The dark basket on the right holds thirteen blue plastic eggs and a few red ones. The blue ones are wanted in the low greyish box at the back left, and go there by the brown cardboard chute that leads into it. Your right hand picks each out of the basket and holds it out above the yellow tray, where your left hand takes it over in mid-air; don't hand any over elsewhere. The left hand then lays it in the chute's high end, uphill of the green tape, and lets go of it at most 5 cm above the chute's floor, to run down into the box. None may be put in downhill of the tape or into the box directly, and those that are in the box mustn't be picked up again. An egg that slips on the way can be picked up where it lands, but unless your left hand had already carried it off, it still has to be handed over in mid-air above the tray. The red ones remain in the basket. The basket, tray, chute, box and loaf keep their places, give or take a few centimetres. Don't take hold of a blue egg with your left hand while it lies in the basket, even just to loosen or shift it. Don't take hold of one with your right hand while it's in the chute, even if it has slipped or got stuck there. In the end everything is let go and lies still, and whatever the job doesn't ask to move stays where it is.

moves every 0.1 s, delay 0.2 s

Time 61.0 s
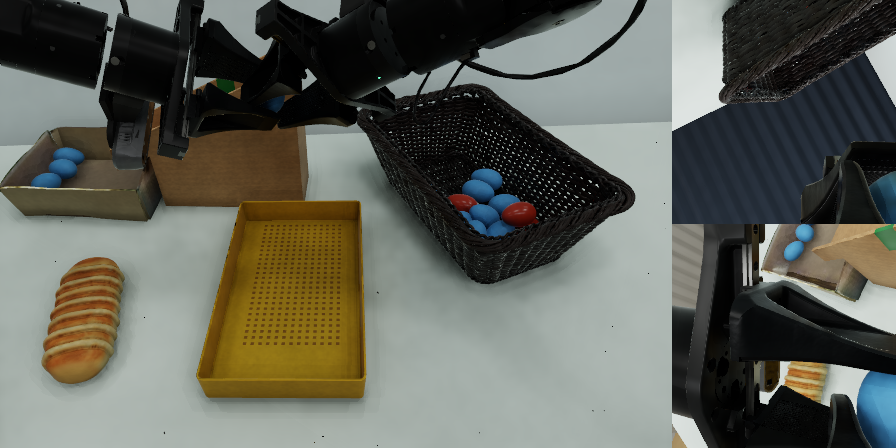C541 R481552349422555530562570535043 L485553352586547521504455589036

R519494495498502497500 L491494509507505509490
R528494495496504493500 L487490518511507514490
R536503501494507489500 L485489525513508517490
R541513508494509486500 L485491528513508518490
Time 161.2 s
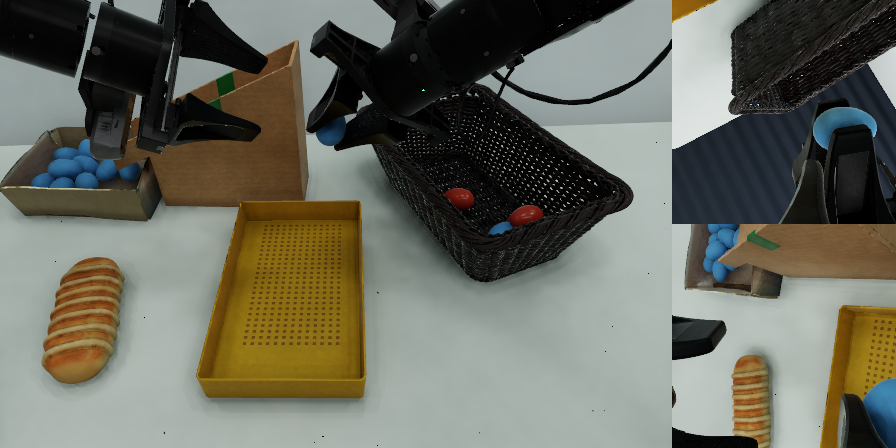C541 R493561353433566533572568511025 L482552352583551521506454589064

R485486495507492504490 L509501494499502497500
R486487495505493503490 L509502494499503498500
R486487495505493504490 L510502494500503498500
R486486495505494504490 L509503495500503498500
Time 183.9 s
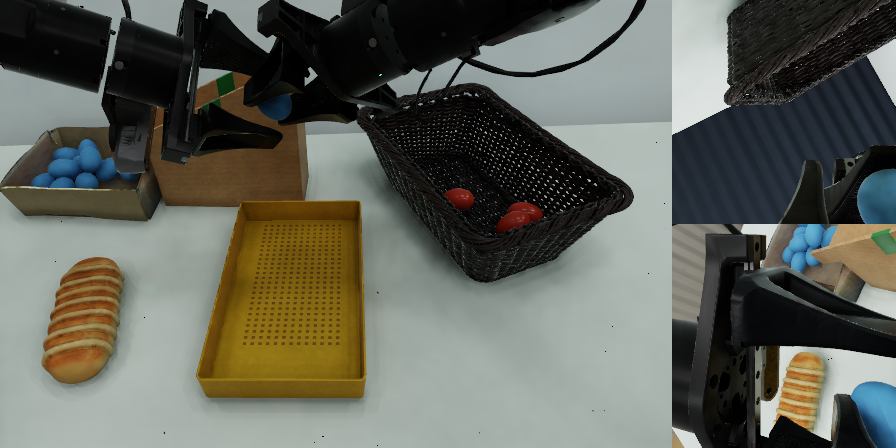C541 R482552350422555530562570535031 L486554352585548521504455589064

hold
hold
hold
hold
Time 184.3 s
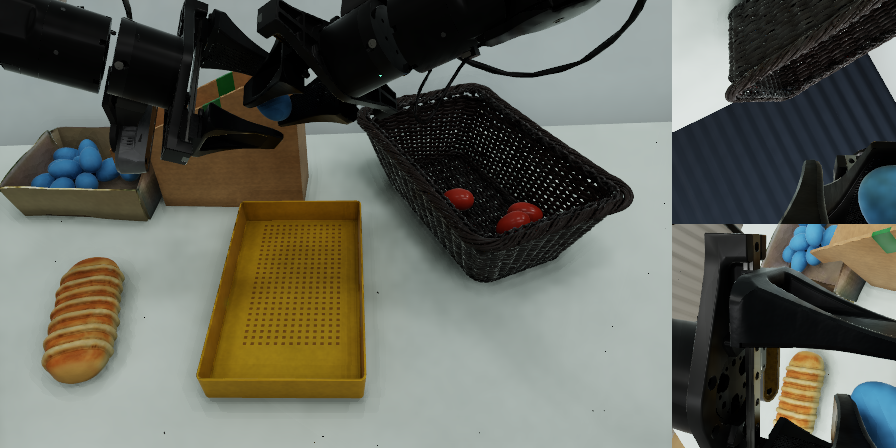C541 R482553350422555530562570535031 L486554351586548520504455589064

hold
L500500500500500500460
L500500500500500500460
L500500500500500500460
L500500500500500500469
L500500500500500500470
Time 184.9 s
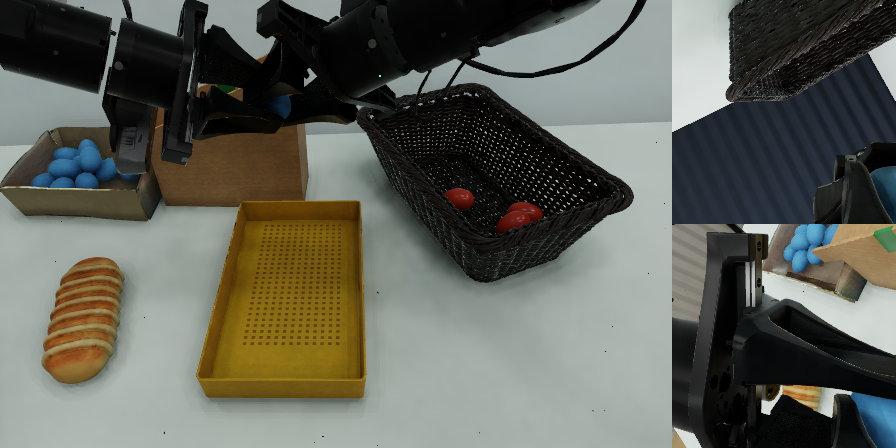C541 R482552350422555530562570535031 L486554351586548520504455589032

L500500500500500500470
L500500500500500500471
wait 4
R501499500499500500518
R502499499499500500518
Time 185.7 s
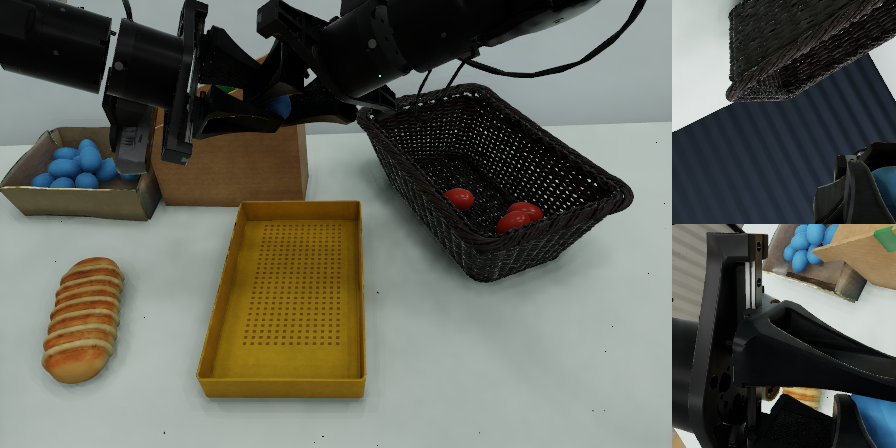C541 R482552350422555530562570535031 L486554351586548520504455589031

R506496498499500500511 L497499501501501502490
R509494497 L495497502502502504490
R519494495499499496500 L490494509507505509490
R529494494497499493500 L486490518511507514490
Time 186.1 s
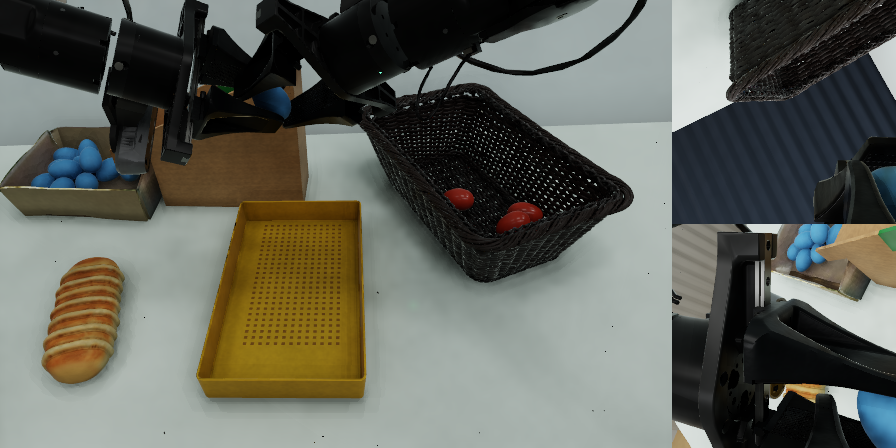C541 R482551349421554529562570535047 L486554351586548520505455589031

R539504496496498488500 L484488526514508518490
R544513498494497485500 L484490530514508519490
R534515500495498488500 L486494524510504515490
R533517502495498488500 L487498524509504515490
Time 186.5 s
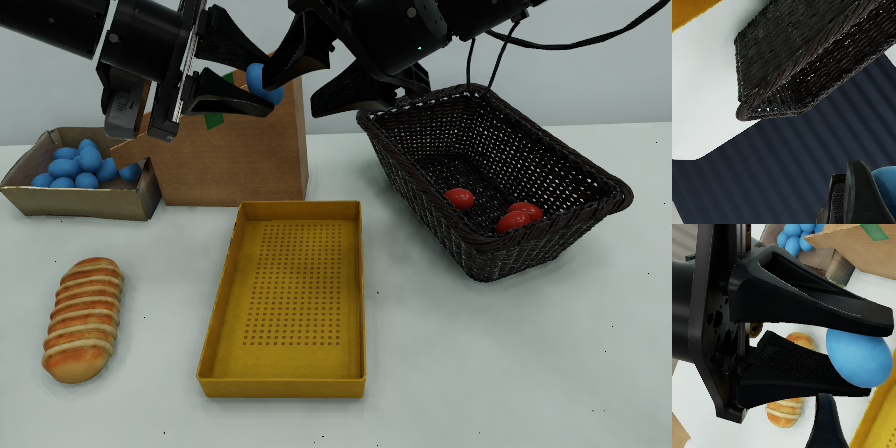C541 R490549347425561526566566536047 L484551355581557517520447583031

R535517504496497487500 L488500526510505516490
R529513505497498489500 L490500523509504513490
R532518506496498488500 L491499524510505514490
R534522506495497486500 L492499526511506515490
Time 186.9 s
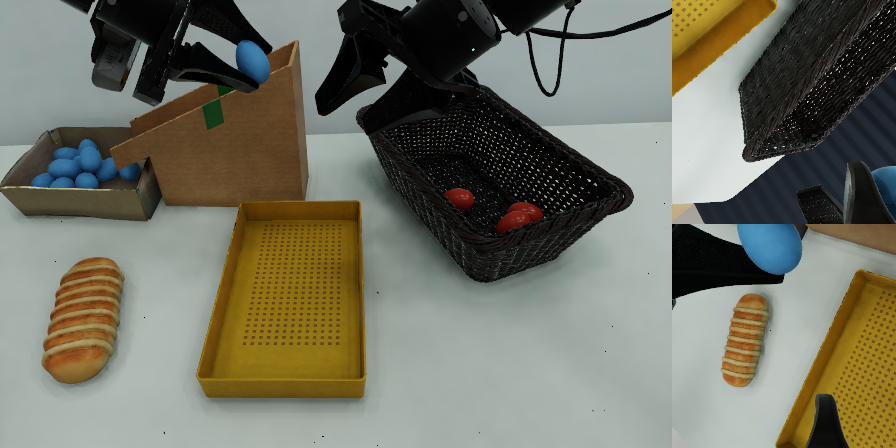C541 R501554346433572519573559536047 L480550363572567518534443575031

R529520505496498489500 L493499522509505513490
R532524505495498487500 L493499523510506514490
R535526506495498486500 L492500526511507515490
R529522506496499489500 L493500522509505512490
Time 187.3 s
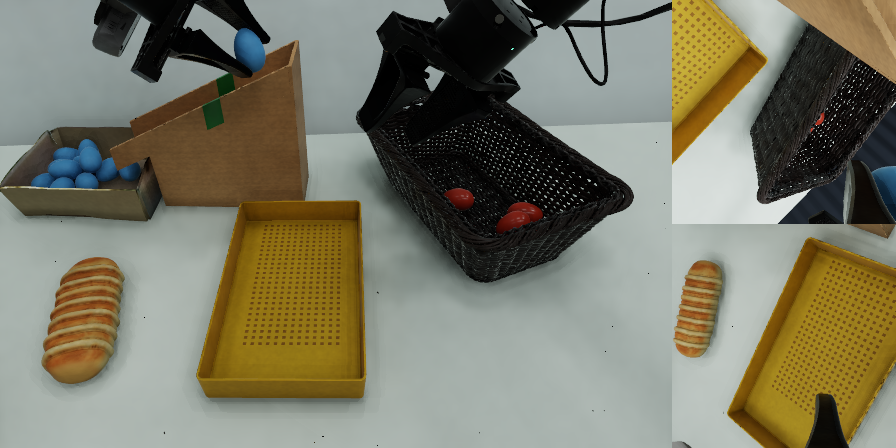C541 R510558347442580513578550537047 L478550370564574520547442566031

R532524506496499488500 L493501523510505513490
R534526506495498486500 L493502526511506515490
R528522506496499488500 L494501522509505513490
R531524506495499487500 L494503523510505514490
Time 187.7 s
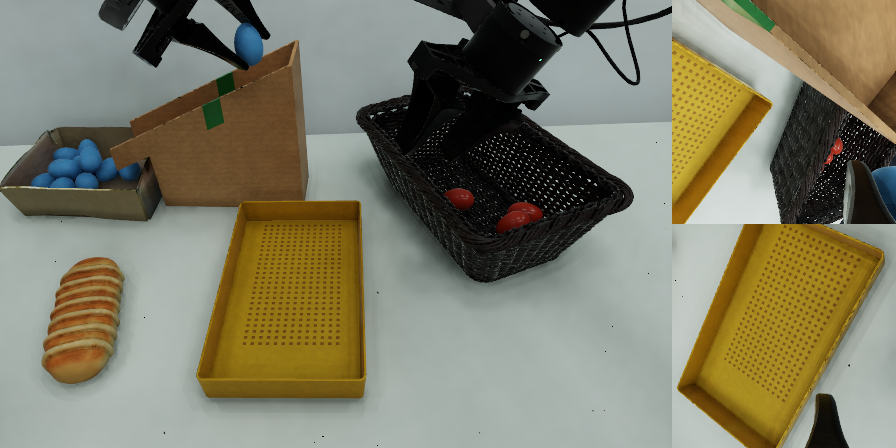C541 R519564347452587508582542539047 L477551377555580522560443557031

R534526506495498486500 L493506525511506515490
R529522506496499489500 L494504522510504512490
R530523505496499488500 L494507521511505512490
R528523506497499489500 L495508519511505512490
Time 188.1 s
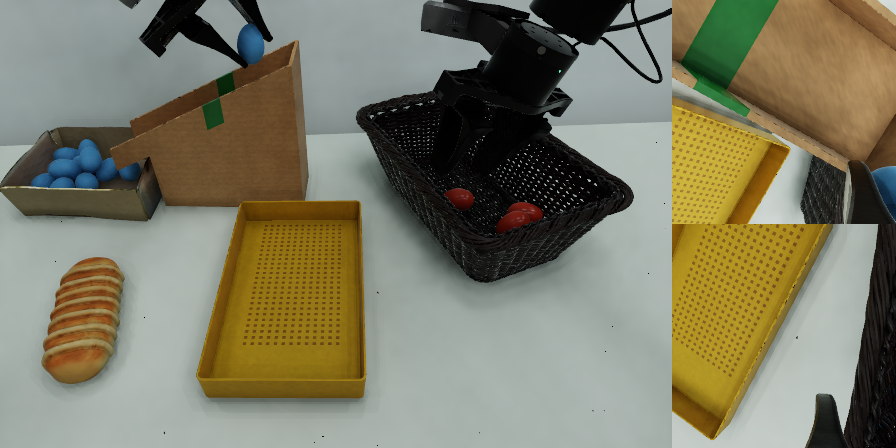C541 R529571348464593502586532541047 L476553383545585525572448546031

R527523506497499489500 L496508520511505512490
R521518505498500492500 L496504516509503509490
R518516505498500493500 L497502514508502506490
R516514505498500494500 L496501513507501504490
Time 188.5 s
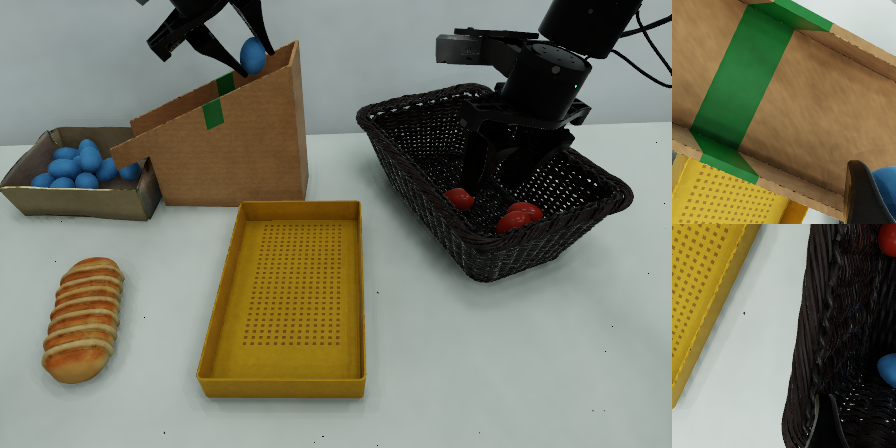C541 R536576349474597498587524543047 L475557386538588528580453539031

R516514505498500494500 L497501513508501504490
R515514504498501494500 L497501513507500503490
R513513504498501495500 L498500512507500503490
R512512504499501495500 L498501511506500502490
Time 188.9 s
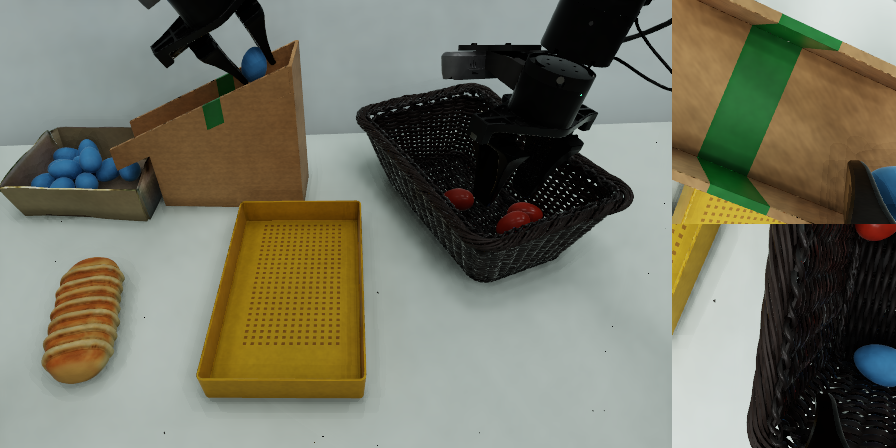C541 R540579349480598495587520544047 L475560388535589529583456535031

R512511503499501495500 L498501511506500503490
R512511503499501495500 L497501510505500503490
R510510504499501496500 L497501509505500502490
R507508503 L498497509505499502490
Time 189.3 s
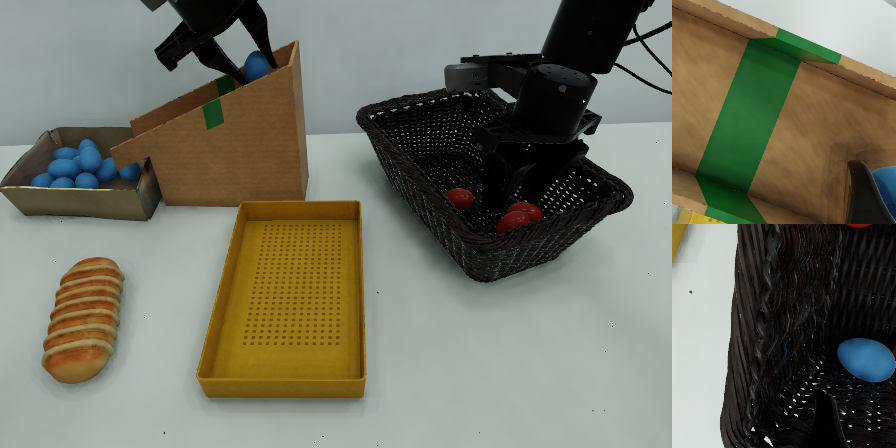C541 R543581349485599493588516545047 L475562389533589531584457533031

R506507503 L498494510506499501490
R505506503 L497494509505499501490
R504506503 L497494509505499501490
R504505503 L497493509505499501490
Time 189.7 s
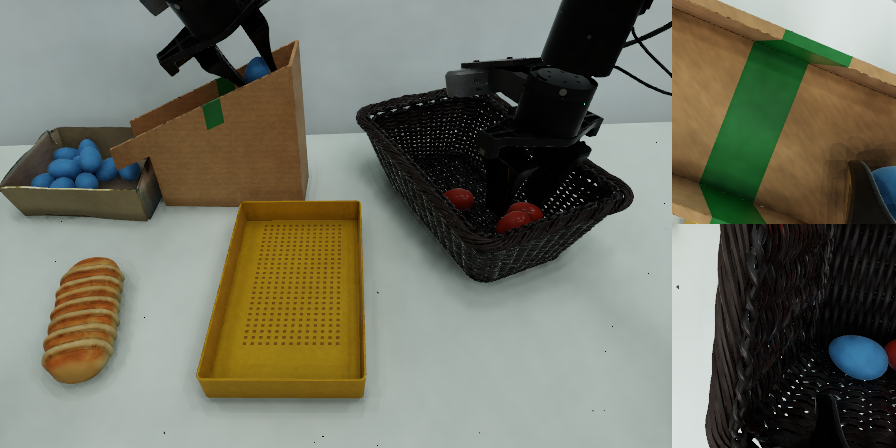C541 R544582350487599493588515546047 L475563389532589531585458532031

R504505503 L498494507504499501490
R504504502 L498495505
R503503502 L499495503
R502501502 L500496502
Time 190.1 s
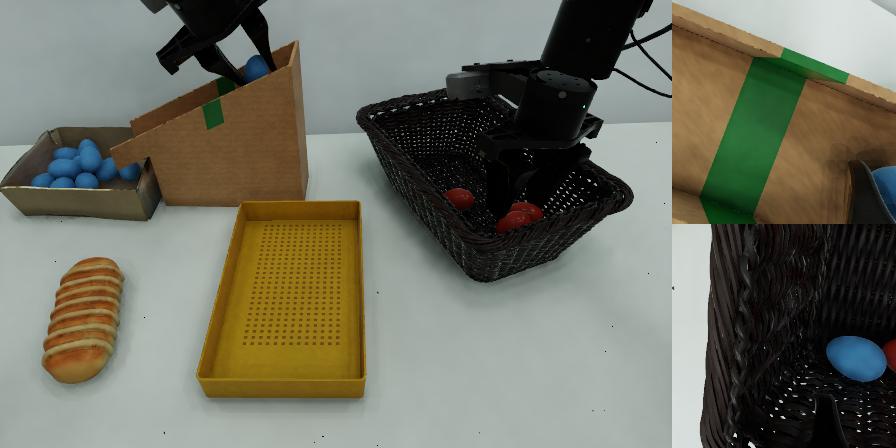C541 R545583350488599492588514545047 L475563390531589533585458531031

L500496502
L500497501
hold
hold
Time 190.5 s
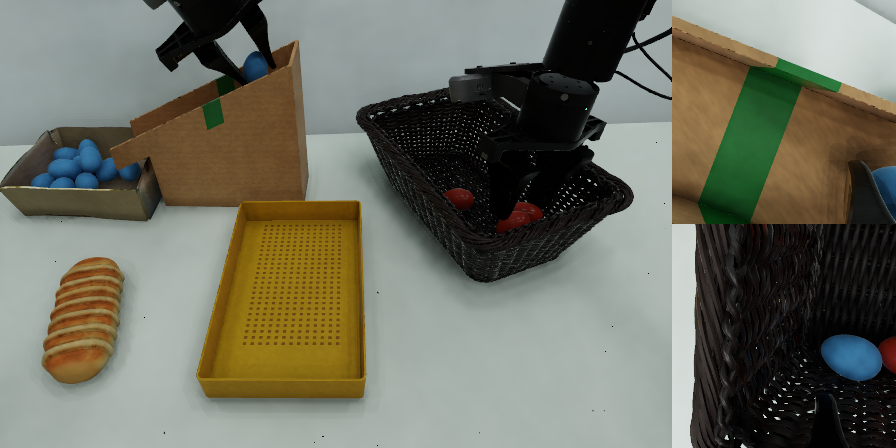C541 R545584350488599492588514544047 L475562391531588535585458531031

hold
R497509500500500500493 L500501499500500499514
R495518501500500500493 L500500499500500500514
R494526501 L499491497499500499512
R492528500 L498482494
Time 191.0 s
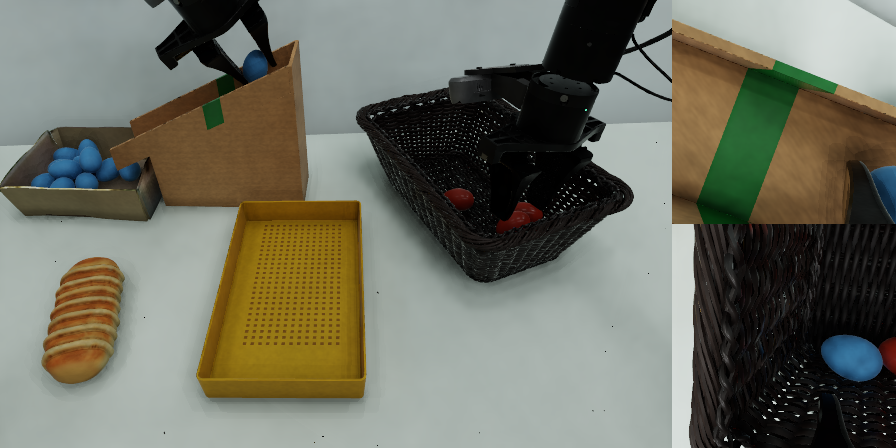C541 R545585350488599492589514544043 L475561391531588535585458531036

R492526500 L497473485496498495500
R492522498 L497469479494496491500
R493519497 L497473477492495490500
R495513496 L498486484493496493500
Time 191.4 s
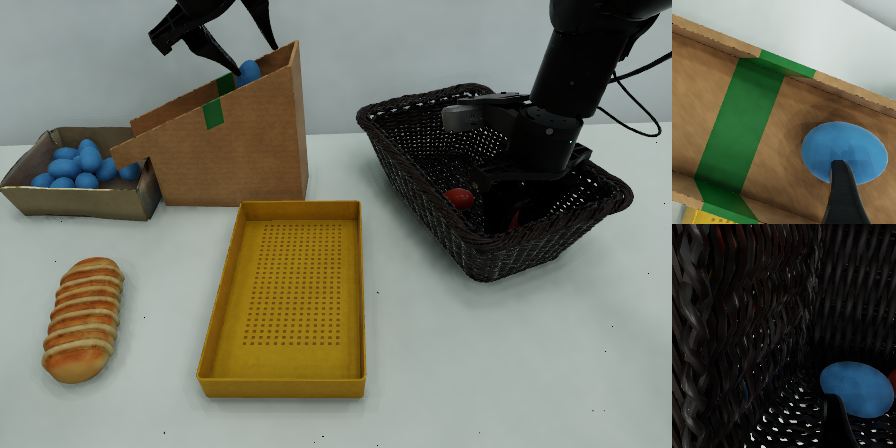C541 R545593350489599492589513544041 L475555389533588535584456531043

R495511496 L498493484493497494500
R496514495 L499497482494497494500
R496515494 L499497481494497494500
R496516493 L499496486496497495500
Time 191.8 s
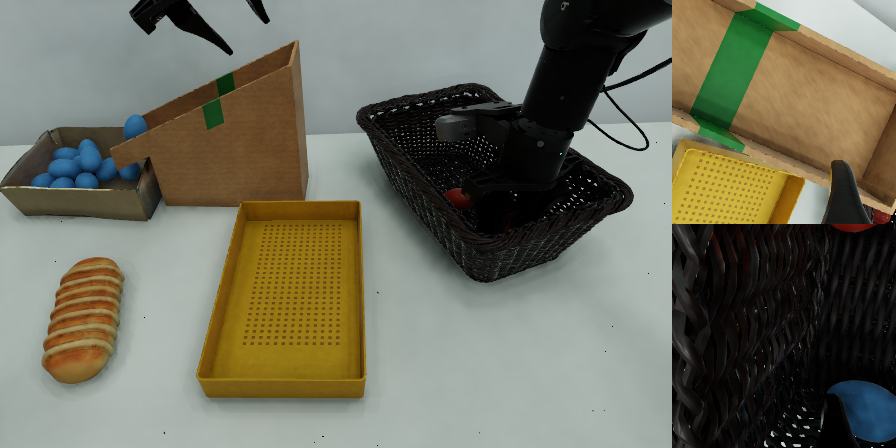C541 R544595351489599494589513545041 L474549384538587532579452538043

R498516492 L499495491497498496500
R499517491497500500500 L499496492497498496500
R499515491 L499497492497498496500
R498509495 L499498491497498496500
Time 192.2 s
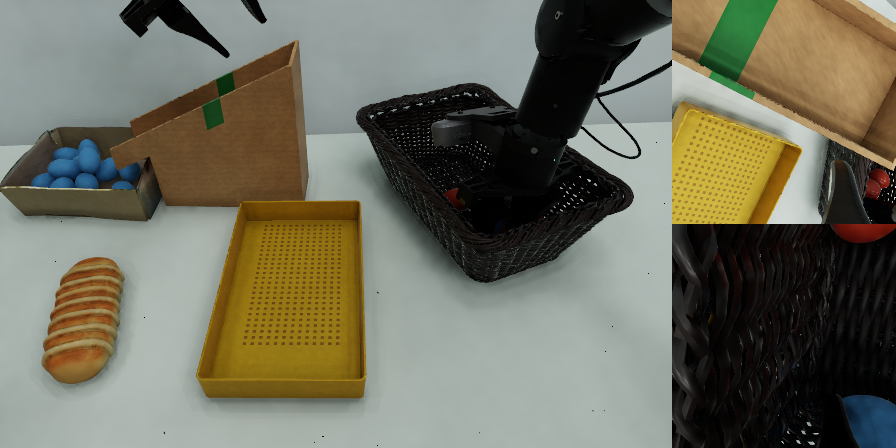C541 R543597351488599495589513544041 L474547380540587529576450541043

R497506497 L499498492497498496500
R497505497 L499498495498498497500
R497505497 L499499498
R497505497
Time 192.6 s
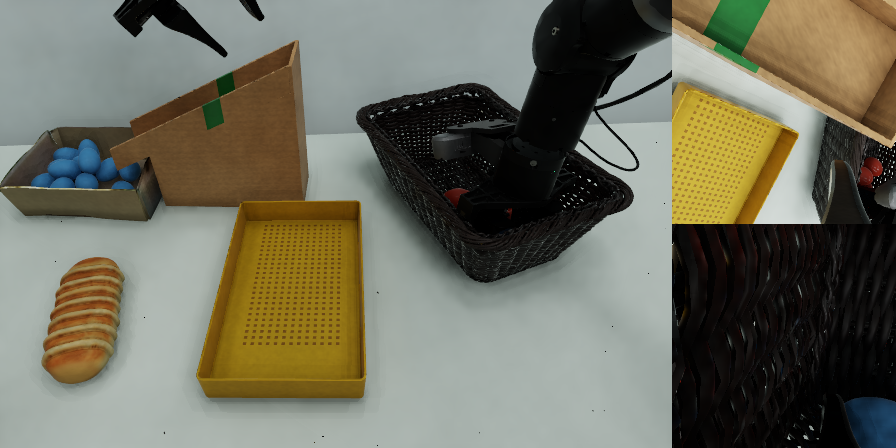C541 R543600350489599493589513544041 L474546377543586528574449544043

R497505497
R497505497
R498505497 L499502500
R499504497
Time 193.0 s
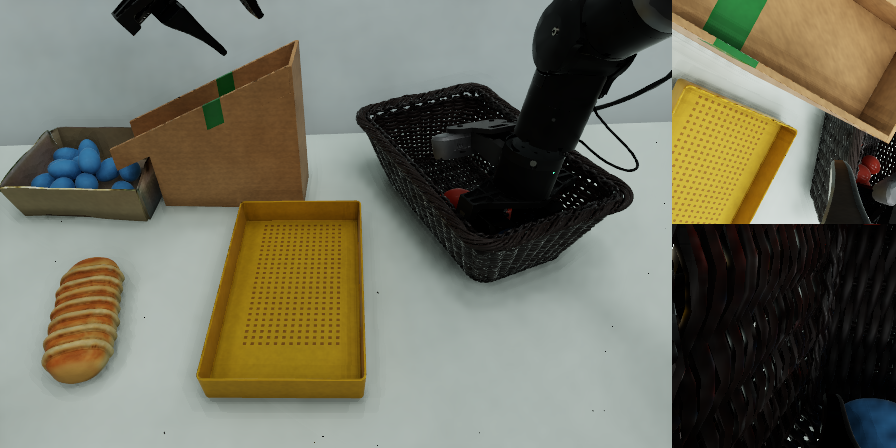C541 R543600350489599493589513544041 L474545376543586528574449544043

R499503497
R500503498
R501503498
R501502498
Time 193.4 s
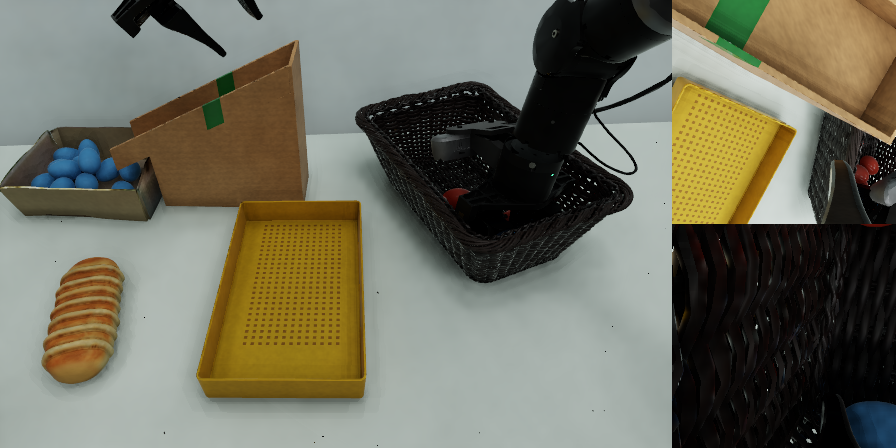C541 R543601350488599493589514544041 L474546376544586528573448545043

R501502498499500500492
R501502498499500500492
R500502498499500500485
R501502498499500500485
R501502498499500500485
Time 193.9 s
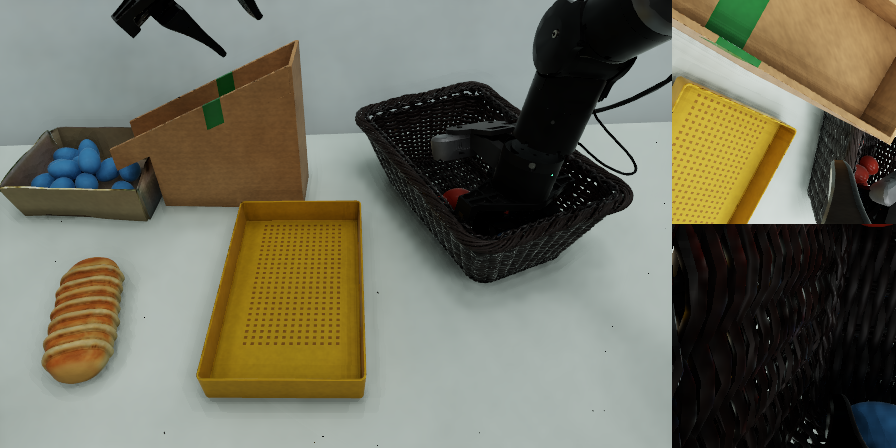C541 R543601350488599493589514544036 L474546376544586527573448545043

R501502499499500500492
R500502499500499500492
R500502498500499500492
R500502498
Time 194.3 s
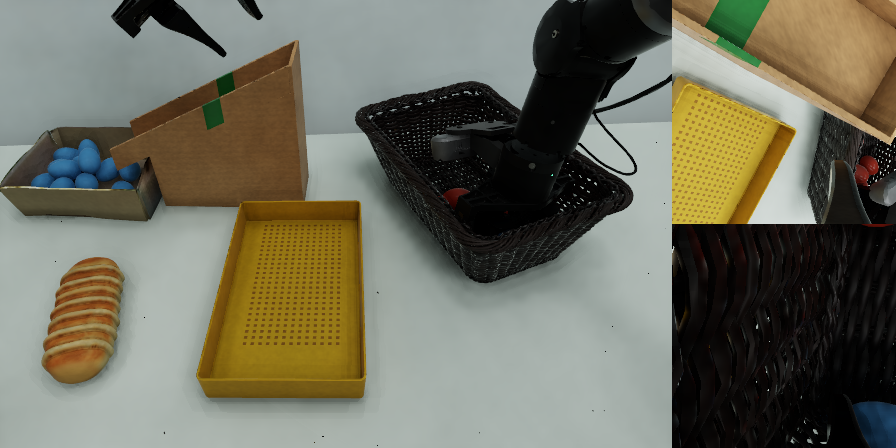C541 R543601350488599493589514544035 L474546376544586527573448545043

R500501499
R501502499
R501502499
R501501499
R500502498
R500502498
R501494499 L501502493496497495521
R503486500 L503503486493495490521
R504472500500500501490 L504504482491493486512
R504458501 L504502482491493485500
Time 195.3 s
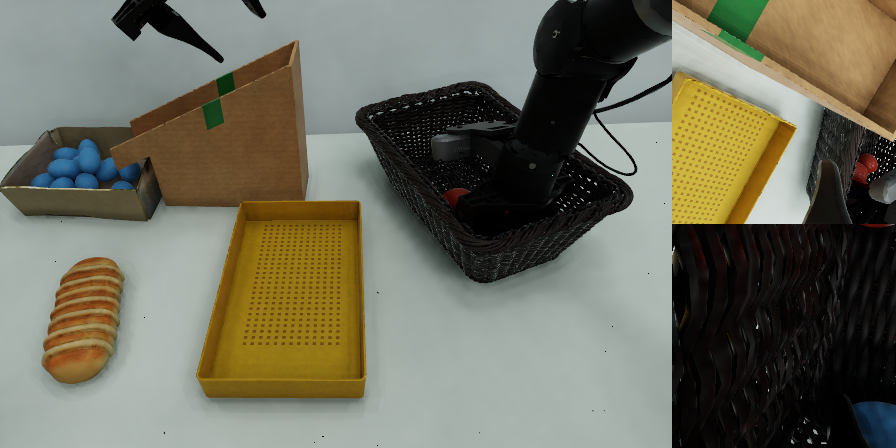C541 R543601350488599493589514544035 L474546375546585526571448547057

R504457503 L503500487494495489500
R495452505503502507490 L503499488494495490500
R485449507505504512490 L503500488494495490500
R481450507506504514490 L504500487494496490500
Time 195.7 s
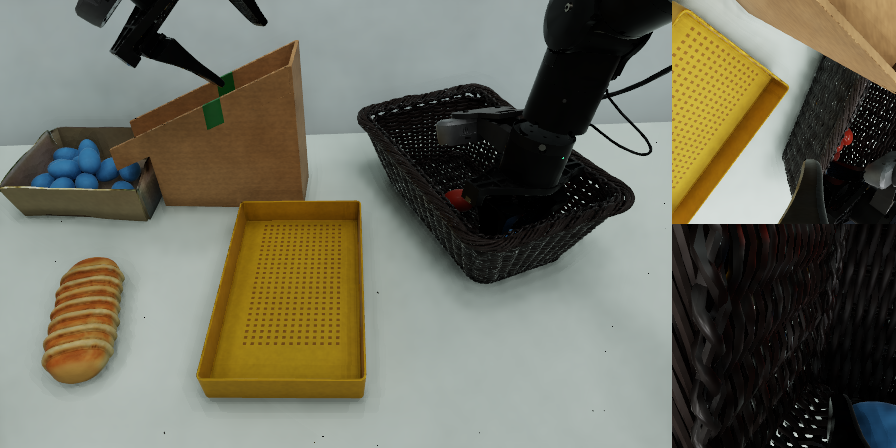C541 R543594349487599492589515544035 L475548369556580522558444559064

R472452506507504516490 L504501487494496489500
R466456505507504517490 L504501487494495489500
R465460506507504516490 L504501487494496490500
R461461507508504516490 L504501487494496490500
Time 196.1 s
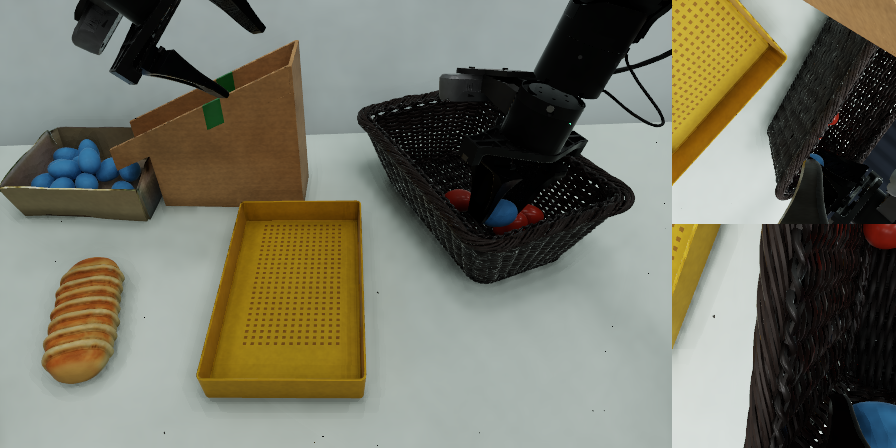C541 R538585349476597496588524540035 L476549365562576520549443566064

R457461507509504517490 L504501487494495489500
R458462506509504516490 L504501487494496489500
R457462507509504517490 L505501487494495489500
R456462506509505517490 L505500487494495489500
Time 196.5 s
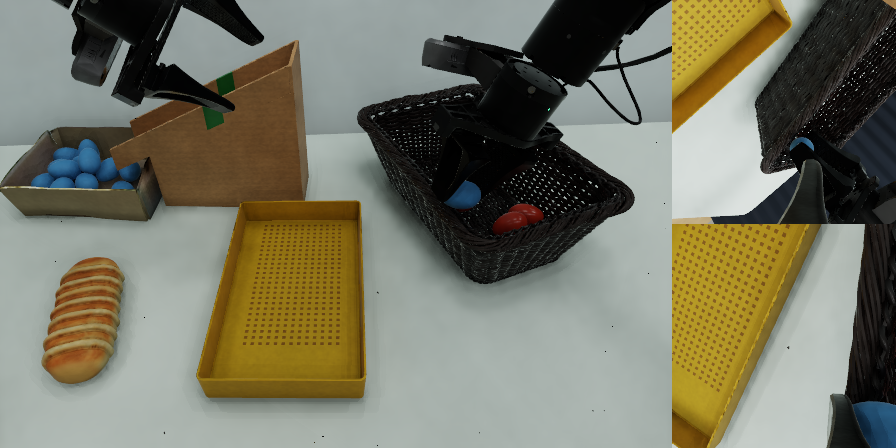C541 R526577349459591502585538536035 L477550360570569518535444575064

R458463506509504516490 L506500487494496489500
R457462506509504517490 L506501487494496489500
R456461505510504517490 L507502487494496489500
R458462505509504517490 L507501487494496489500
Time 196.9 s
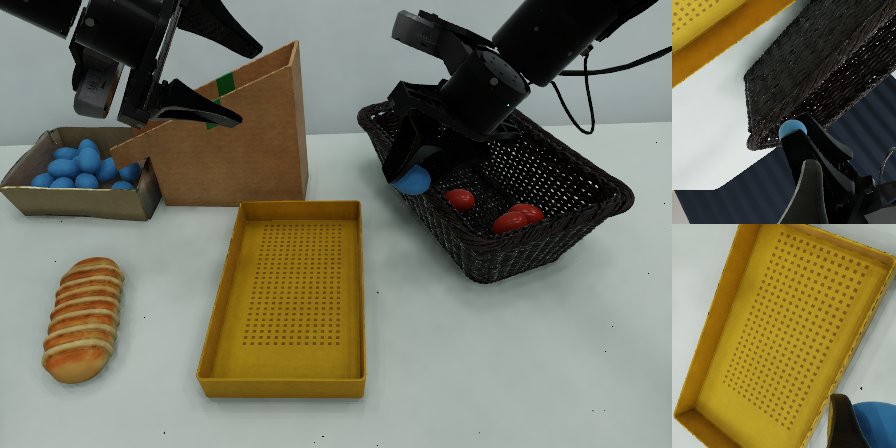C541 R513572349446583509581549533035 L478551356576562519523447581064

R457460504509504517490 L509501487494496488500
R458460504509504517490 L510501488494497488500
R460460504509504516490 L511500488494497488500
R471464504508503512490 L509499491496499491500
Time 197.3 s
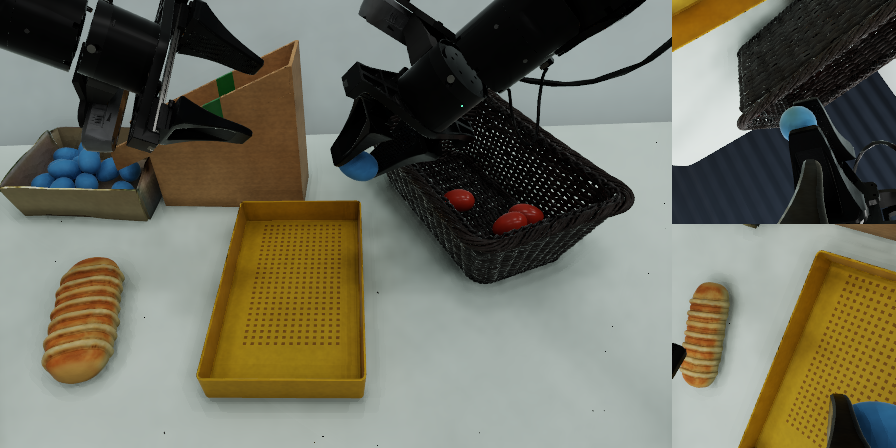C541 R500567349434573517574559532035 L480553353581555521511451587064

R476465504507502510490 L509501493498501494500
R479466502507501509490 L510501494499502496500
R480466502507501509490 L510503494499503497500
R482468503506501508490 L511504493499503497500
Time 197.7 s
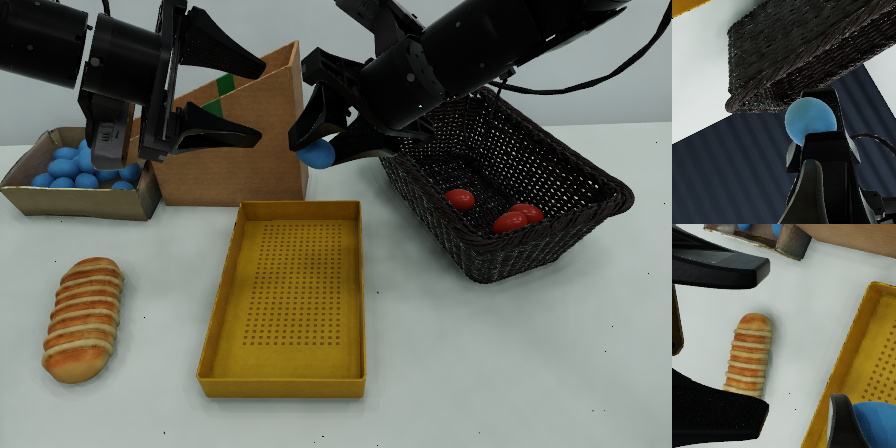C541 R491563349428566523569565531035 L482553351584550523503454589064

R483469502506500508490 L510504493499503498500
R485470502506500507490 L509503494499503498500
R487470503506500507490 L508503494499502498500
R487470502505500506490 L508504495499502498500
